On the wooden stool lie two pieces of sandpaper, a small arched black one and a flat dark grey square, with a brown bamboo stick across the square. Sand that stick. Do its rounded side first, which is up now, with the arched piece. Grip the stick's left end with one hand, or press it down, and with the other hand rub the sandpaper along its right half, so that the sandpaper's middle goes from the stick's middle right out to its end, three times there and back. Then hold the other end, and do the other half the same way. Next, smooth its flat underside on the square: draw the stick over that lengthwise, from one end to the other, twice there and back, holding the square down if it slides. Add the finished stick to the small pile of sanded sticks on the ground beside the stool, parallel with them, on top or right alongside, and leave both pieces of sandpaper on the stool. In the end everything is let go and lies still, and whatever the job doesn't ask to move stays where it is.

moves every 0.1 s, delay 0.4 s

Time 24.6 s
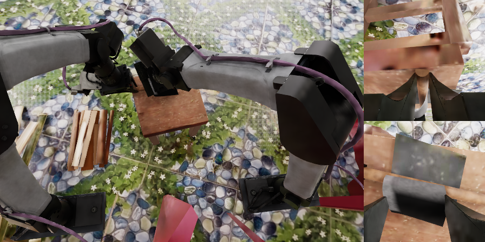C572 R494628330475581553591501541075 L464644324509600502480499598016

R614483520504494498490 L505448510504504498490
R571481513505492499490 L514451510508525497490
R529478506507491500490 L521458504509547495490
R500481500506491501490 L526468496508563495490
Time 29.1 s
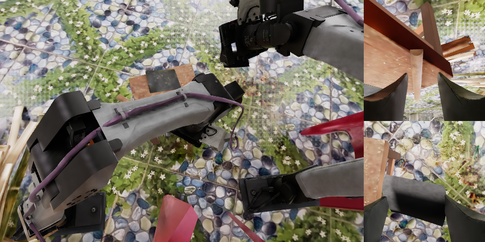C572 R542613341473578557591500542075 L497636290485599499474495404041

L478464521508430490500
L478463522509429490500
R474503481500509500490 L477464522509429492500
R448506462500518500490 L475469519508429493500
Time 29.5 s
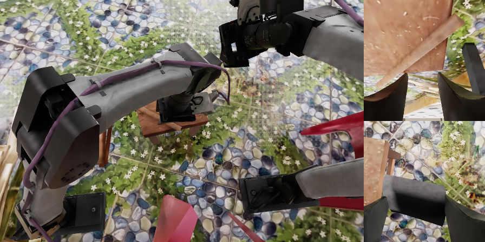C572 R542613341473578557591500542075 L486635297486599494540500408041

R427507449500527500490 L474475518507430495500
R426506449502534501490 L473477518507430496500
R434507453502541500490 L474477521509429496500
R433506460505544501490 L473476522509429496500
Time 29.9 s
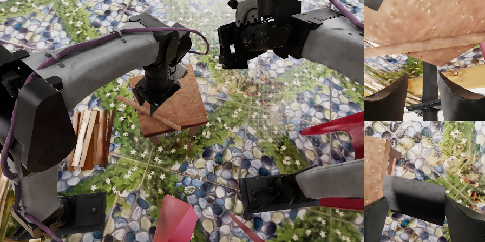C572 R531615332476579557592499539075 L476631303491599493590505456041

R427505466508544502490 L473475523509429497500
R424504466510544504490 L472475523509429497500
R427510478512539507490 L476485521509438498500
R431518489514533510490 L480493519508446498500
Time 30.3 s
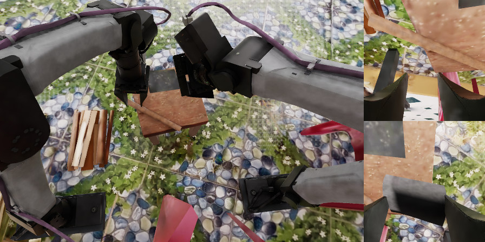C572 R509618312494583556598495519075 L466631307493599492598508516041

R447531505512523508490 L487507515507461497500
R458541516510515506490 L491516512506472497500
R476531515507509502490 L494505508505483497500
R488518511506505501490 L496494506503489498500
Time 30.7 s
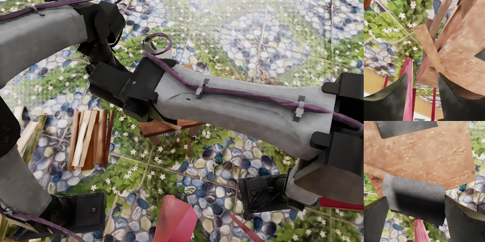C572 R486621299514581557599492486075 L458632313495600494569508572041

R492505508506503501490 L497488507504493498500
R493501507506503501490 L497487508504495497500
R494501507505502500490 L497487507504497497500
R494501507505502500490 L497487507504497497500
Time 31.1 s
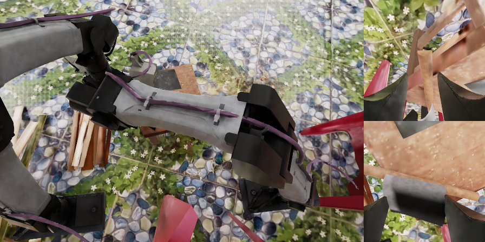C572 R478631301518580558597496475075 L456639314496600495553506585041

R495503506505501499490 L497487507504497497500
R496504506504501499490 L497487507504497497500
R497504506504501499490 L497486507504497497500
R496504506504501499490 L497486507504498497500
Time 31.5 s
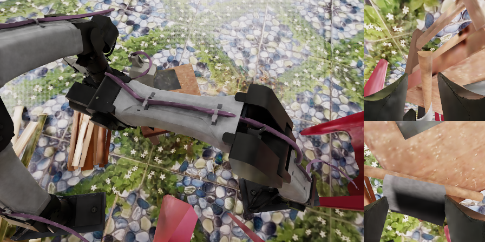C572 R477631301517579558597498474075 L456640314496600495552506585041

R496504505504501499490 L497486507504498497500
R496504505504501499490 L497486507504498497500
R496504505504501499490 L497486507504498497500
R496504505504501499490 L497486507504498497500
R496504505504501499490 L498487507504498498500
R497504505504501499490 L499487506504499498500
R499505503503501498490 L500489505503500499500
R499503501 L500492504
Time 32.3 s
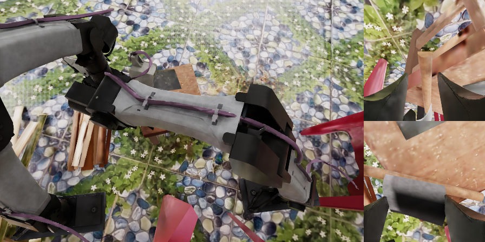C572 R477630302517579559596499474075 L455639315497600495550505586041

R498502501 L500492504
L501492504
R499502499 L501492504
R500502498 L501492504
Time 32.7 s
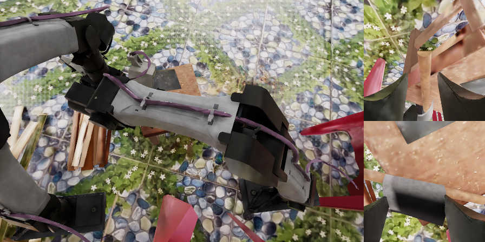C572 R476631303518577561596499473075 L455638315498600497550504587041

R500502498 L501492504
R500502499 L501492504
R500503499 L501492504
R499504502 L498499503
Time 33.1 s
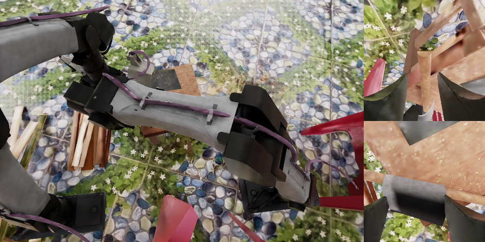C572 R476631304518577561596499472075 L455638315498600497550504587041

R498506505 L496505503
R497508508 L495512501
R497509509 L496516498
R497509511 L498519497
R498508513 L498521497
R499506511 L498519495
R500504508 L498516494497501501500
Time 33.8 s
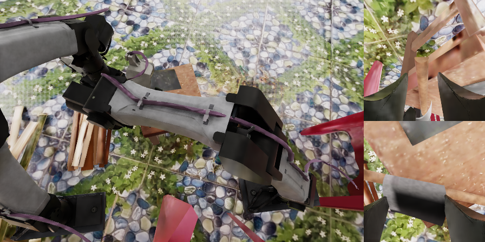C572 R474633305518577561596499472075 L454641317499600500549501587041

R500502505 L498514493496501501500
R500502504 L498513493496501501460
R500502504 L498513494496501501460
R501503504 L498512494496501501480
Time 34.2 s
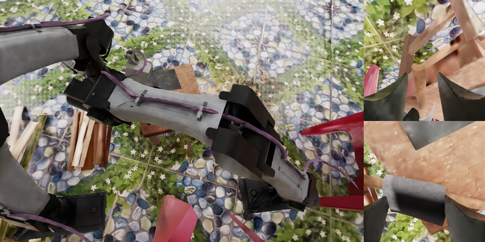C572 R474634307519577561596499472075 L454643317499600502549499587041

R501503504 L498512494496501501483
R501503503 L498512494496501501483
R501503503 L498512494496501501483
R501508503 L498510494496501501490
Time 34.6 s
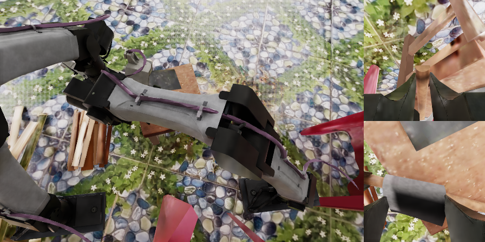C572 R474634307518577561596499472075 L454643317499600502549499587018

R501512503 L499508494496501501490
R502515503 L499506494496501501490
R505516502499499497490 L499506496497501501490
R508518501499499496490 L499506496
R510519500498499495490 L499506496497501501490
R510520499498499495490 L499506496497501501490
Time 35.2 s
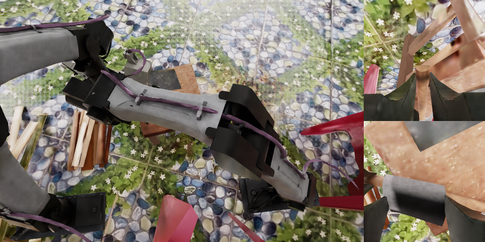C572 R472634308516577562596502472075 L454643317500600502549499587018

R509519500498500495490 L499506496497501501490
R510517500498500495490 L499506496
R510515500498500495490 L499506496497501501490
R509512500498499496490 L499505496
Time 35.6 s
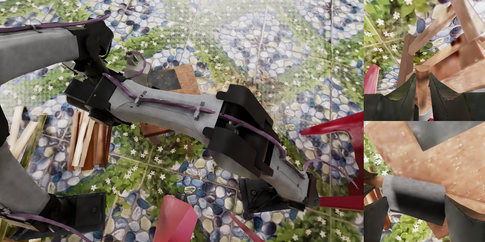C572 R471636308516577562596503473075 L454643317500600502549499587018

R509513500498499496490 L499505496
R509512500498500496490 L499505496
R509512500498500496490 L499505496
R509512500498500496490 L499505496
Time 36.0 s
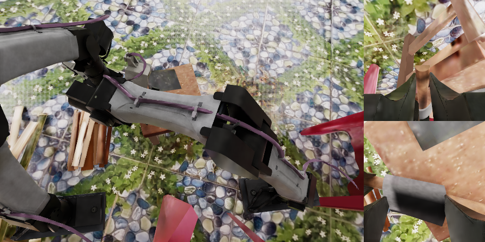C572 R472637308516577562596502473075 L454643317500600501549499587018

R509512500498500496490 L499505497
R509512500498500496490 L499505497
R509512500498500496490 L499505497
R509512500498500496490 L499505497
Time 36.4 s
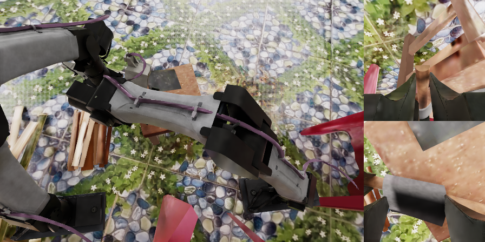C572 R472637308516577562596502473075 L454643317500600501549499587018

R509512499498500496490 L499505497
R508511499498500496490 L499505497
R508511499498500496490 L499505497
R521514492496499494490 L499505497
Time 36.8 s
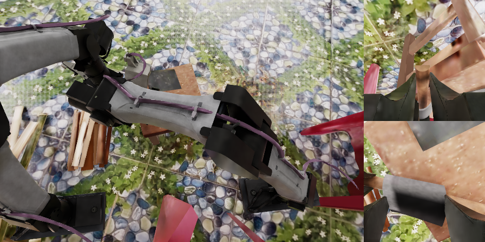C572 R472637308516576562596502473075 L454643317500600501549500587018

R534517484495499492490 L499505497
R545518477492499489490 L499506497
R537518479491499489490 L499506497
R535514476492499493490 L499506497
R541512472492499495490 L499506497
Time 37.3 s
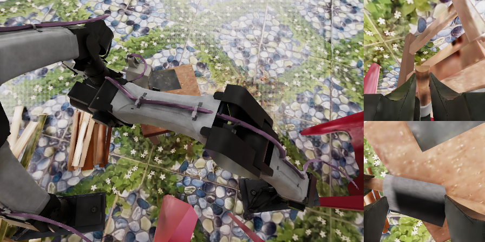C572 R476638307517575564596501473075 L454643317500600500549500587018

R547510468492499495490 L499506497
R547509466492499495490 L499506497
R545507465492498496490 L499506497
R545506465492498496490 L499506497
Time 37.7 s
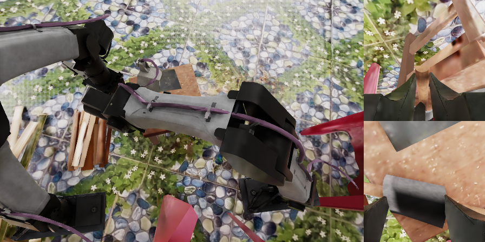C572 R484638304520575564596498472075 L454643317500600500549500587018

R543505465493497497490 L499506497
R540504464493497498490 L499506497
R513502476494497500490 L499506497
R485500490495497503490 L499506497
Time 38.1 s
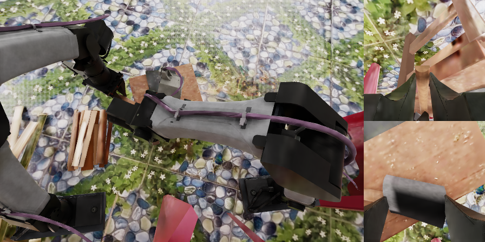C572 R499638298522575562596496471075 L454643317500600500549500587018

R465498501497498506490 L499506497
R466498500497498507490 L499506497
R462501504497498506490 L499506497
R458501508497498504490 L499506497
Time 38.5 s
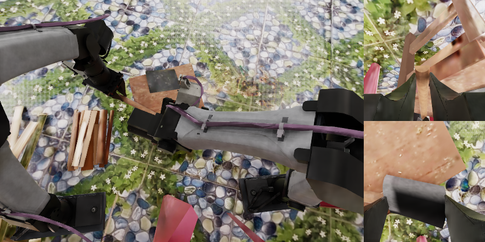C572 R506638294523575562596494471075 L454643317500600500549500587018

R451502512496498504490 L499506497
R452503512496498503490 L499506497
R453504514496498503490 L499506497
R454505514496498502490 L499506497
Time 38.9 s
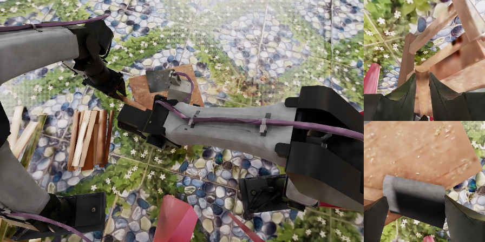C572 R495638298521575562596497472075 L454643317500600500549500587018

R455506513496498502490 L499506497
R455507513495498502490 L499506497
R482508500495498500490 L499506497
R509510486494498498490 L499506497
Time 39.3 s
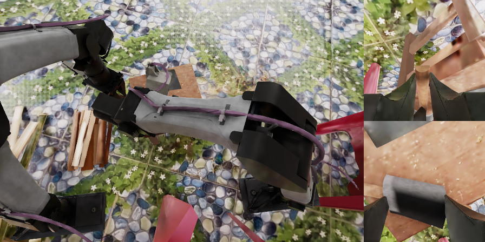C572 R483638304520575563596497472075 L454643317500600500549500587018

R529511477492499495490 L499506497
R540509470492499494490 L499506497
R543508467492498495490 L499506497
R546507465492498495490 L499506497
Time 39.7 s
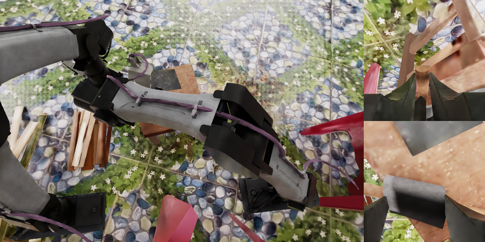C572 R477638308519575563596498472075 L454643317500600500549500587018

R532506471493498496490 L499506497
R532505471493498497490 L499506497
R533504469494497498490 L499506497
R542503464493497497490 L499506497
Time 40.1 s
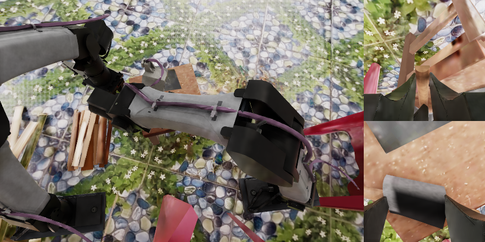C572 R489638303522575562596496471075 L454643317500600500549500587018

R528503470494497498490 L499506497
R526502470494497499490 L499506497
R528501469495497500490 L499506497
R510498478495497502490 L499506497
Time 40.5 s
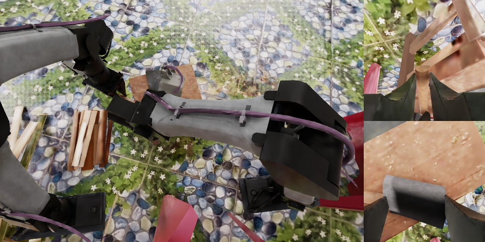C572 R500638298524575562595494471075 L455643317500600500549500587018

R483497492496497505490 L499506497
R463496503498498507490 L499506497
R464496503498498507490 L499506497
R462498506498498505490 L499506497
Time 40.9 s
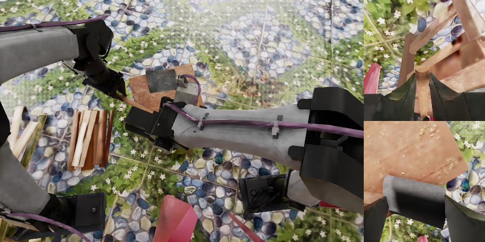C572 R508638293524576561596493471075 L455643317500600500549500587018

R459499509497498504490 L499506497
R452500513497498504490 L499506497
R453501514497498502490 L499506497
R454502515497498502490 L499506497
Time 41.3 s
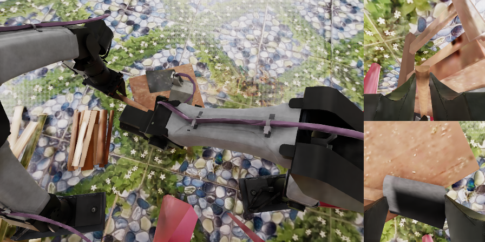C572 R501638296522576562596496471075 L455643317500600500549500587018

R454504515497498502490 L499506497
R455505515497498502490 L499506497
R456506514496498502490 L499506497
R482507501495498500490 L499506497
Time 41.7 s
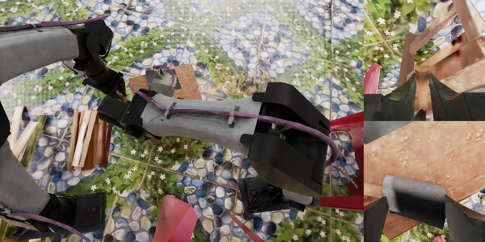C572 R485638303521576562596497472075 L455643317500600500549500587018

R509509487494498497490 L499506497
R528510477493498495490 L499506497
R539508471493498494490 L499506497
R545507467493498495490 L499506497
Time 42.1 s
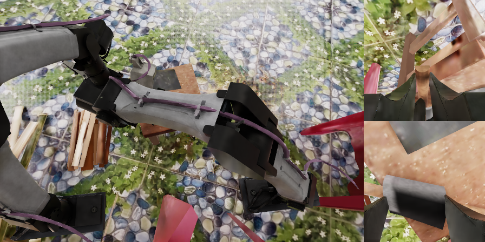C572 R475638308520576562596497472075 L455643317500600500549500587018

R546506465493498496490 L499506497
R533506472493498496490 L499506497
R531504471493498496490 L499506497
R532503469494498498490 L499506497
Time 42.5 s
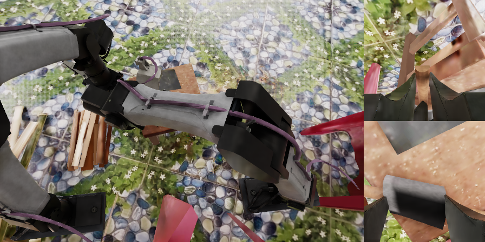C572 R484638305521575563596497472075 L455643317500600500549500587018

R541502464494497498490 L499506497
R527502470494497498490 L499506497
R526501471494497498490 L499506497
R528501470495497500490 L499506497
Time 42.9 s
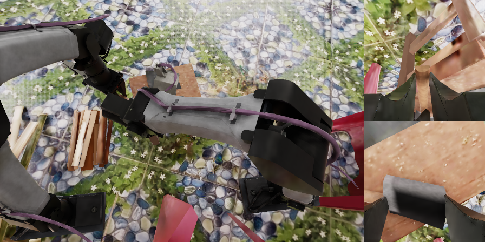C572 R497638299523575562595495470075 L455643317500600500549500587018

R510499479496497502490 L499506497
R484497492497497505490 L499506497
R464496502498498507490 L499506497
R465496502498498507490 L499506497
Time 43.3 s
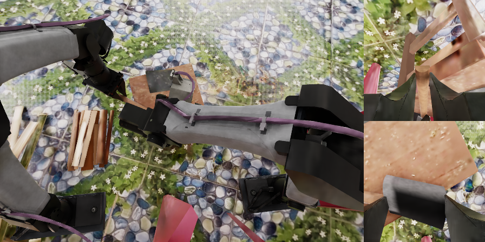C572 R506638294524575561595494471075 L455643317500600500549500587018

R462498505498498505490 L499506497
R458499509497498504490 L499506497
R451500513497498504490 L499506497
R453502513497498503490 L499506497
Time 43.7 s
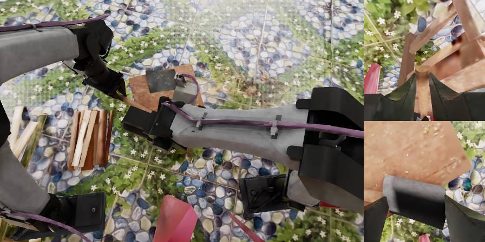C572 R502638295522576561596496471075 L455643317500600500550500587018

R457503513497498502490 L499506497
R462504511497498502490 L499506497
R468504508497498502490 L499506497
R477504503496498501490 L499506497
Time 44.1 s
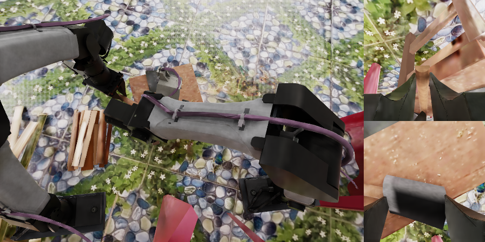C572 R490638300520576562596497472075 L455643317500600500550500587018

R480504501496498501490 L499506497
R481505500496499501490 L499506497
R481505500496499502490 L499506497
R483505499496499502490 L499505497
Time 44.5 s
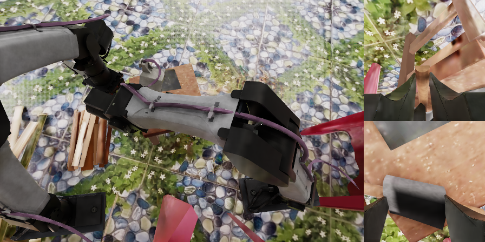C572 R481638305520576562596497472075 L455643317500600500550500587018

R485506499496499502490 L499505497
R485506498496498502490 L499505497
R485506498496498501490 L499505497
R486506497496499501490 L499505497
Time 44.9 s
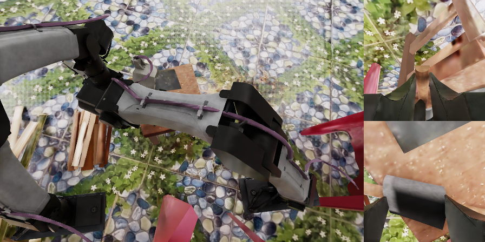C572 R477638307520576562596497472075 L455643317500600500550500587018

R488506496496499502490 L499505497
R491506495496499502490 L499505497
R492506494496499502490 L499505497
R492506494496499502490 L499505497
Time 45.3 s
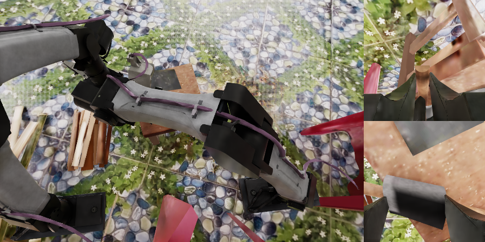C572 R474638309520576562596497473075 L455643317500600500550500587018

R500500500500500500490 L499505497
L499505497
L499505497
L499505497
L499505497
L499505497
L499505497
L499505497
L499505497
L499505497
L499505497
L499505497
R516481492499500501490 L499505497
R531462484499499502490 L498505497
R548459489498498502490 L499503497499500502523
R550457501500497505490 L499501497499500502523
R551463515502496507490 L499500498500500501519
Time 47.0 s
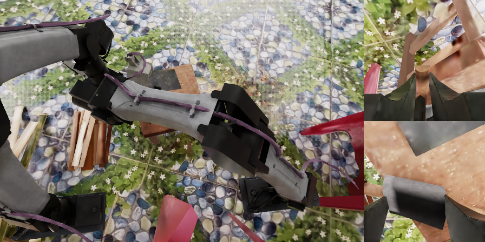C572 R477638308521576562596496473075 L455643317500600500549500587018

R557473520501495504490 L499494501
R553486517500493501490 L500490502
R547494513500492500490 L500486503
R527507506500492500490 L500483503503500501500
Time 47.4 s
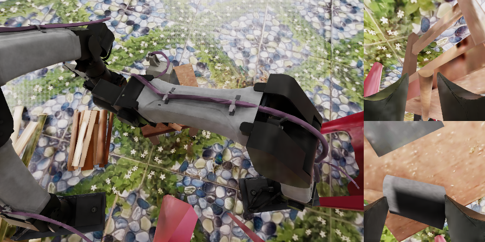C572 R495632308519577561596498473075 L454645315500600497549503587039

R512516501500494500490 L501479506504500500500
R501515498500495501490 L502476509506500500500
R499512498500497501490 L502473513507500500500
R499507499 L503470516509500499500
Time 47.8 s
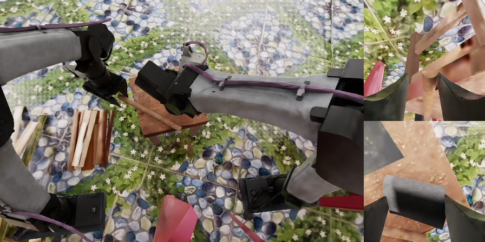C572 R510636313517577561597498476075 L454645313499600493549506587039

R499502499 L503468518510500499500
R498499499500498500514 L503467517510500499500
R499499499500499500513 L503465517510500499500
R498480499500499500512 L504463518511500499500
